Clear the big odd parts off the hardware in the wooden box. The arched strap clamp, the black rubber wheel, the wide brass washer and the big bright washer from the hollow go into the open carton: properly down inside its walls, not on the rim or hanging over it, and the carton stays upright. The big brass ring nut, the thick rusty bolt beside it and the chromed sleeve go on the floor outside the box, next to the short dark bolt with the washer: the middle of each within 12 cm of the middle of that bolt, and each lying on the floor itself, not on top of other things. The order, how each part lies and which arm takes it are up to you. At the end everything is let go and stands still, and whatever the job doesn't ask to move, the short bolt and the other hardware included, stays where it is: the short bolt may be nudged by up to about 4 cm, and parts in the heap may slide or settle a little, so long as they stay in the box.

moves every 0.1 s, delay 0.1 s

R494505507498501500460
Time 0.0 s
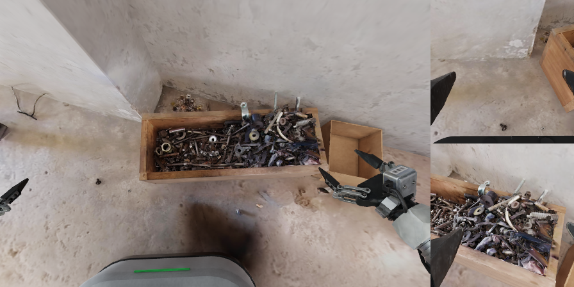C573 R575618281466556576591498542101e563581142 L383618271518556581597500478102e395581124

R487509513496503499460
R474514523494504498460
R466517530492505498470
R461518534491505498481e526502528
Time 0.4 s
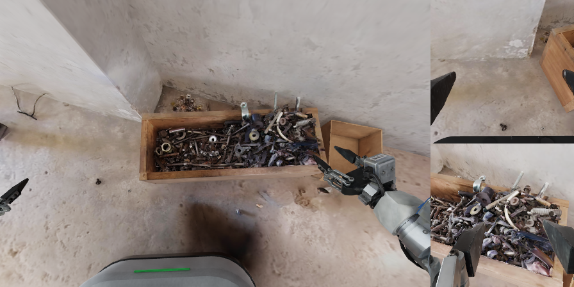C573 R571623287473563573594500535056e567582146 L383618271518556581597500478102e395581124

R461519535491505498491e563462534
R460523532490504498500
R461530529487505496500e574442571
R460531529487505496500e555461586
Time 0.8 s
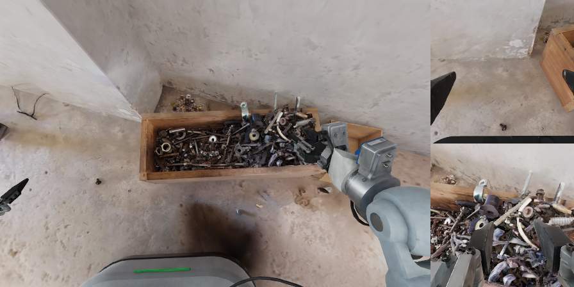C573 R559629301479570569596502527043e584574158 L383618271518556581597500478102e395581124

R462528531489505496500e533482590
R466525532490505496500
R466523535490505497500
R466525535490506497500e490512582
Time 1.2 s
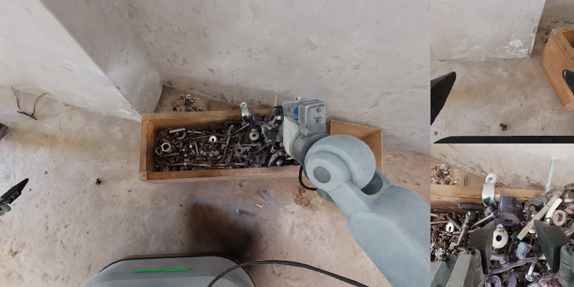C573 R542642314489582556599502516043e598566196 L383618271518556581597500478102e395581124

R470527536490507497500e481514578
R479530528494503498500
R489532522
R498529510
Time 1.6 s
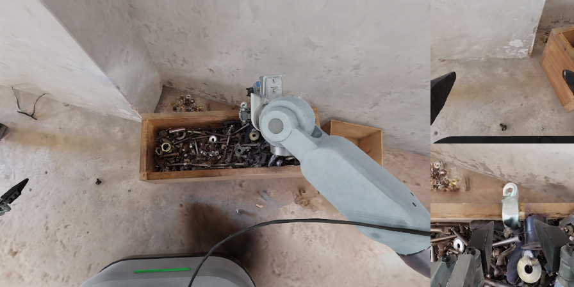C573 R531653327495588547599501510043e592572221 L383618271518556581597500478102e395581124

R499519504e498495513
R501507503e503490510
R503502501
hold
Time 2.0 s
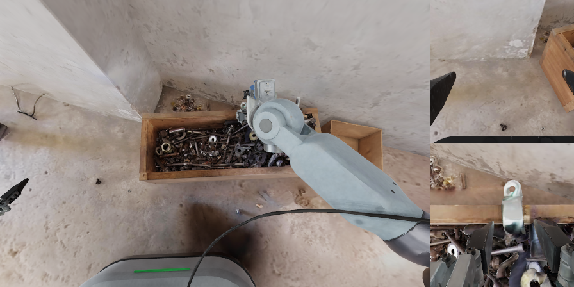C573 R530660328495588546600501510043e591573225 L383618271518556581597500478102e395581124

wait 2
R500502501
R500504503
R500504503
R498504503500501500500e501489512
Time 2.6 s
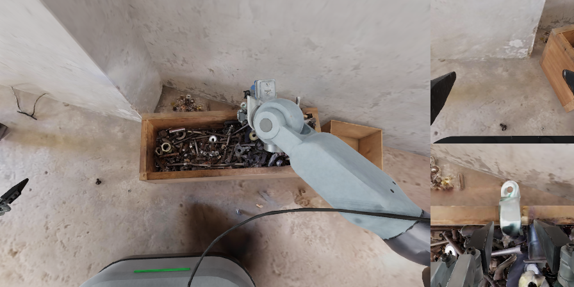C573 R531661329495588546600500510043e591573225 L383618271518556581597500478102e395581124

R498505503e502486514
R502504503
R502505502
R500505503
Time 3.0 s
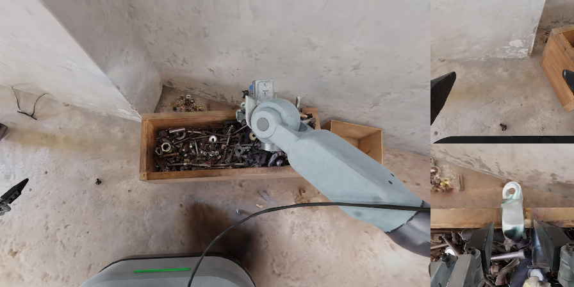C573 R530662330496588546600500509043e591570229 L383618271518556581597500478102e395581124

R499504503e500492509
R498504503e500490511
R500504503
R501505502
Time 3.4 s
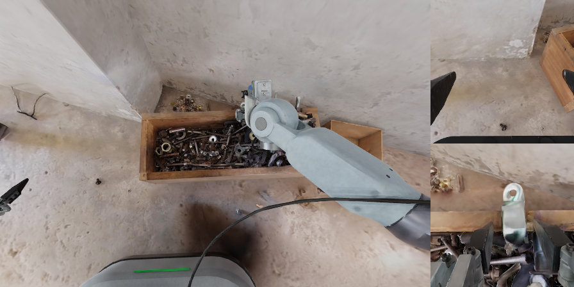C573 R530664331495588547600500509043e591568231 L383618271518556581597500478102e395581124

R499503501500500500460
R498501501500500500460e500497504
R498500500500500500469e500496504
R499500500500500500476
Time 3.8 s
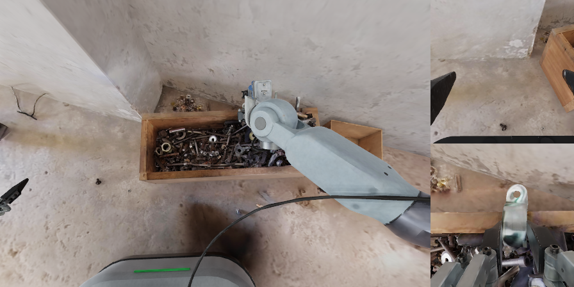C573 R530665331496589546600500509025e590568232 L383618271518556581597500478102e395581124

R499500500500500500476
R500500500500500500476
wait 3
R500494498
R500487497
R500480497
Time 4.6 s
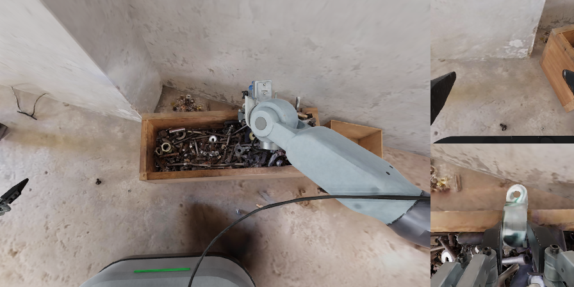C573 R531664331496589546600500508025e591566232 L383618271518556581597500478102e395581124

R499476498
R504467496e511478497
R508459493e514471493
R532470485499501498490
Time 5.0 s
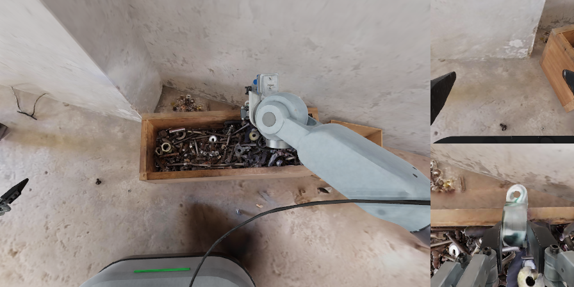C573 R532654329496589546600501508025e595560229 L383618271518556581597500478102e395581124

R548488476498502497490
R561498472497503497490
R559500471497502497490
R561500471497502497490
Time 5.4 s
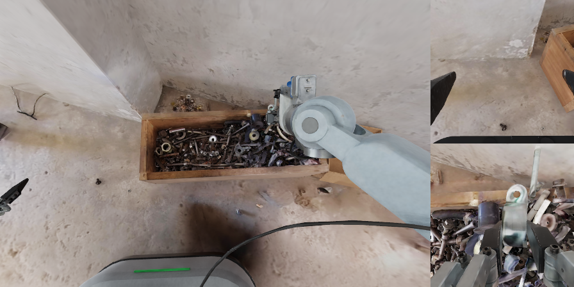C573 R552648320500590544600498505025e602547218 L383618271518556581597500478102e395581124

R560501470496502497490
R562501470496503497490
R562501471497503497490
R563504473497503496490
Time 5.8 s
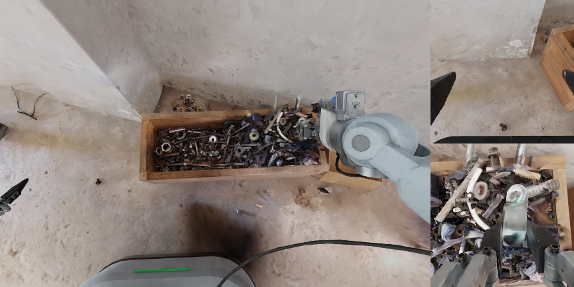C573 R576648308504592540600494502025e605535206 L383618271518556581597500478102e395581124

R564507474497504496490
R564512475495503498490
R565515476493501500490
R566519478493501500490
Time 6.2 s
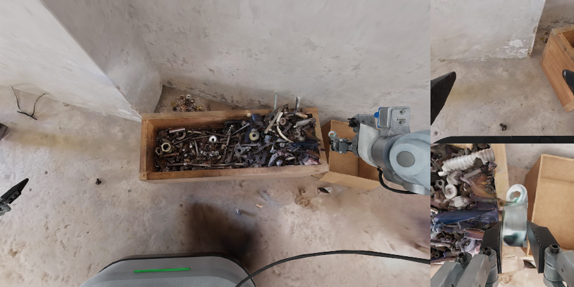C573 R600651298507594534600492500025e606528200 L383618271518556581597500478102e395581124

R568521480493502500490
R565527480492501500490
R562531483492501500490
R550538486491505501490
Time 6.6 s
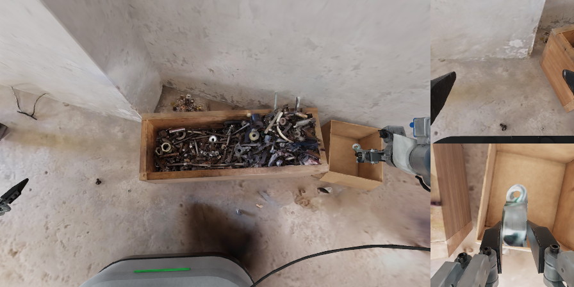C573 R622659292506596526600493501025e606530201 L383618271518556581597500478102e395581124

R538544489489509501490
R520550494489510502490
R511551498490510502490e483541547
R508545499491509501490
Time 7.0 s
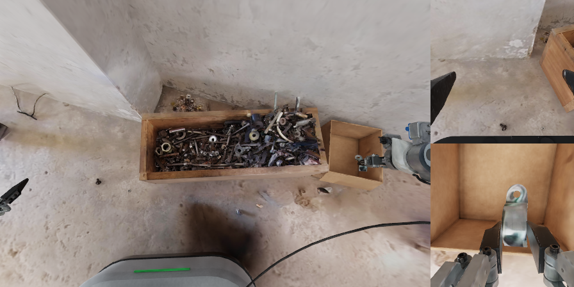C573 R635680287504599509600497491025e602547216 L383618271518556581597500478102e395581124

R510538499491508500490
R510529499495505499490
R511523498498501498490
R508522498
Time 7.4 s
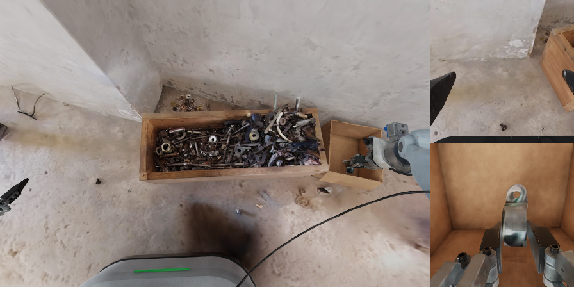C573 R636695287502600500599498483025e594559233 L383618271518556581597500478102e395581124

R505524497
R503520499
R505514498
R505507498500500498514
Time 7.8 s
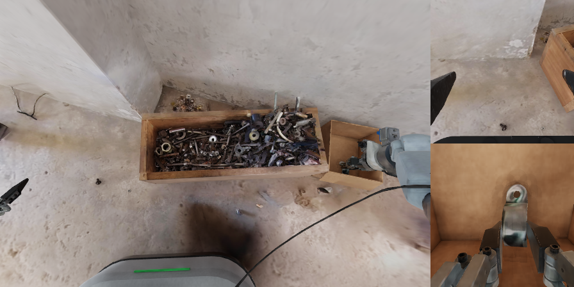C573 R637703287502600500599498483025e588568237 L383618271518556581597500478102e395581124

R503503498500500499514
R500500499500500500512
hold
R498501501
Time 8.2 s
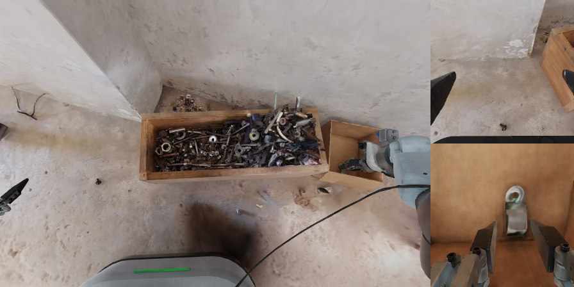C573 R638705286503600500599497483037e586570238 L383618271518556581597500478102e395581124

hold
hold
R498501500
R497491500
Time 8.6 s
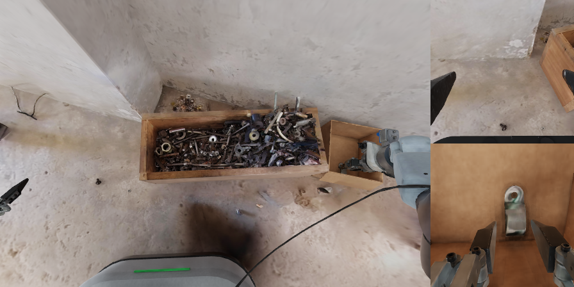C573 R638704286504600500599496483037e587569237 L383618271518556581597500478102e395581124

R498480500
R497464502502500501500
R494454503
R490443504508499501500
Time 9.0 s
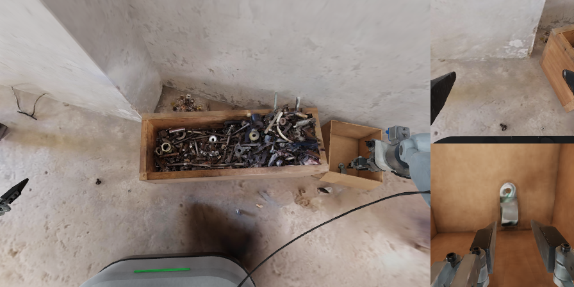C573 R640694286505600501598495483037e595558230 L383618271518556581597500478102e395581124

R489437505513499499500
R475438505514497499500
R461441511514495500500
R441455517511493500500
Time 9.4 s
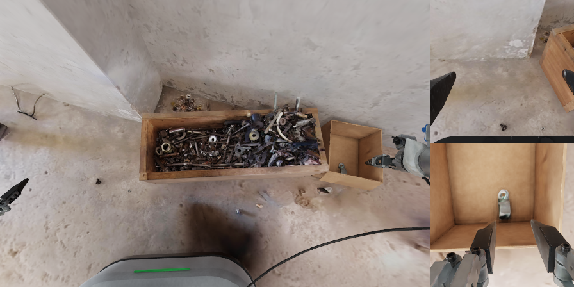C573 R638669287508598517598495483037e605537210 L383618271518556581597500478102e395581124

R435465519508492498500
R426474521507490498500
R429475521507491498500
R430480520506492499514
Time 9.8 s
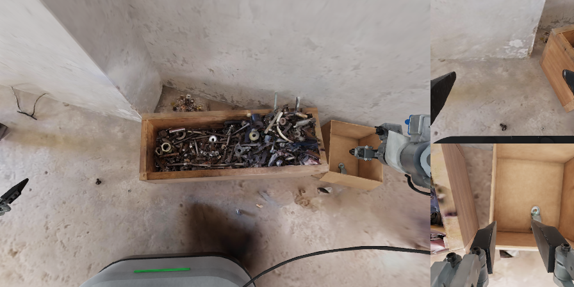C573 R614655294510595529599492492037e606529200 L383618271518556581597500478102e395581124

R429483522506493500514
R429488523503494501510
R428492524501495503500
R430495526501496504500
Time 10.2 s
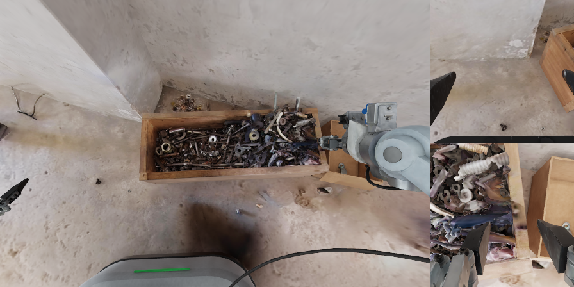C573 R588650302508593535600492499051e606531203 L383618271518556581597500478102e395581124

R433498525501497504500
R433499525501497503500
R434499526501497503500e491531534
R437504525501497504500e488533534
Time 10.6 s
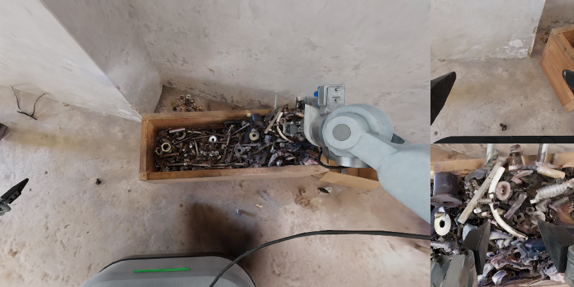C573 R561649312503593536600496502051e604539216 L383618271518556581597500478102e395581124

R441510523501497504500
R463522517
R479530513
R496528506
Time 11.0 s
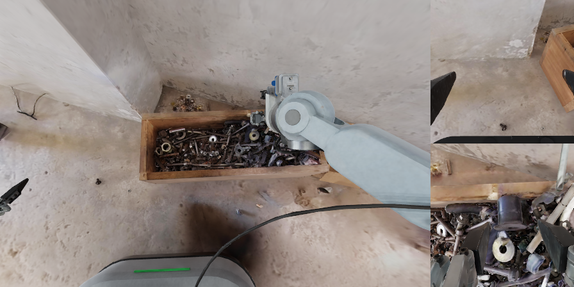C573 R541655321497592538600500506051e598551228 L383618271518556581597500478102e395581124

R499520502
R501509501
R500503500
hold
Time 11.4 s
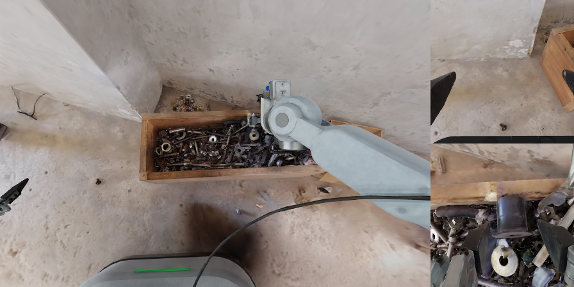C573 R540661322498593537600500505051e596554231 L383618271518556581597500478102e395581124

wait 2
R499502500
R498505501
R498506502
R499506501
R500506502e498496506
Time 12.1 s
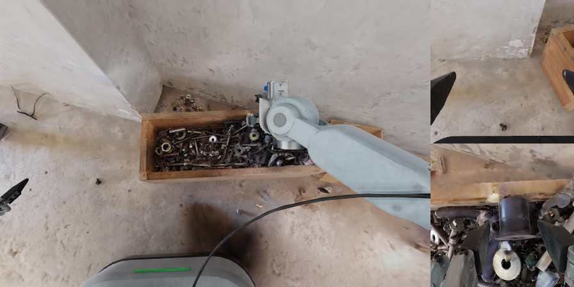C573 R540663323498593537600500506051e596555232 L383618271518556581597500478102e395581124

R500506501e498494507
R500505502
R500505502
R500505502
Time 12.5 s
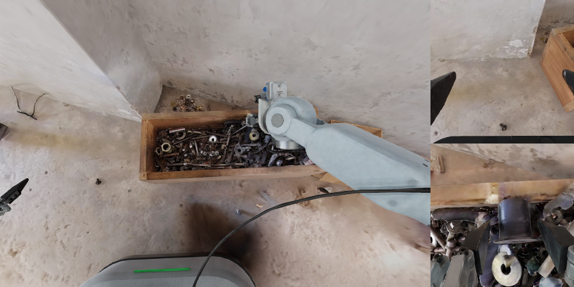C573 R540665324498593537600500506051e595554234 L383618271518556581597500478102e395581124

R501506502
R500507501
R500506501e498496507
R500503500499500500460e499495506
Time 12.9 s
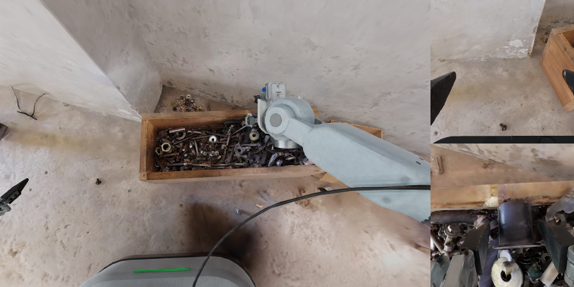C573 R540667325498593537600500505051e594555235 L383618271518556581597500478102e395581124

R501501500500500500460
R500501500500500500460
R499501499500499500467
R499501499500499500467
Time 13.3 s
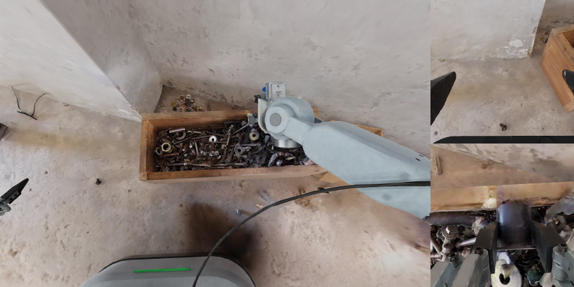C573 R540667325498593537600500505034e594554236 L383618271518556581597500478102e395581124

R500500500500500500467
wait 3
R500494499
R500487497
R500481497
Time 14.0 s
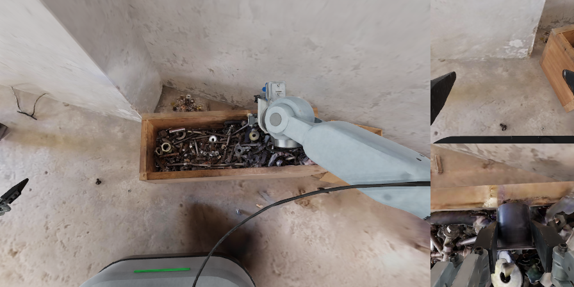C573 R540666325498593537600500505034e594553236 L383618271518556581597500478102e395581124

R500478499
R500467499
R502457498
R522461491501500499490
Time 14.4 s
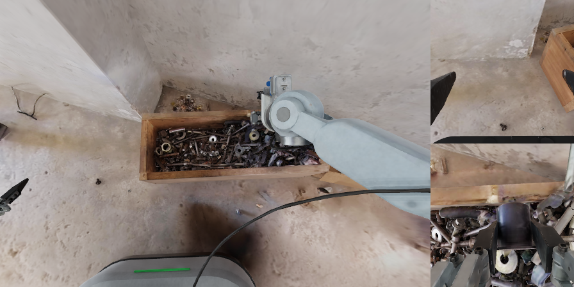C573 R541656323498593536600500505034e597549232 L383618271518556581597500478102e395581124

R541472483501501498490
R557489476500502497490
R557498475500502497490
R561503471499502497490
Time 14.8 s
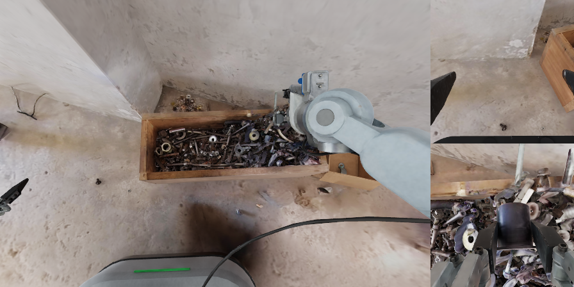C573 R557647317501593538600497504034e603540219 L383618271518556581597500478102e395581124

R561504471499502497490
R562504474499503497490
R563506476499503497490
R566509482499504496490
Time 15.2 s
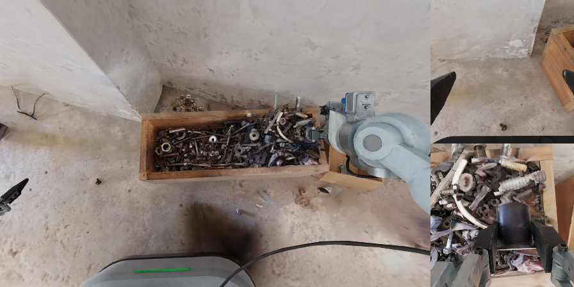C573 R581648306505593537600494501034e606532205 L383618271518556581597500478102e395581124

R567512485499504496490
R567516493500506497490
R569519497500508497490
R567523504499508497490
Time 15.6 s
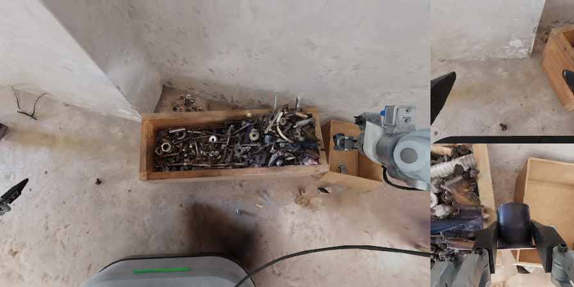C573 R607653302511593536599490495034e606530202 L383618271518556581597500478102e395581124

R565525508499507498490
R558531510500507498490
R554537509500507497490
R537544508500504498490
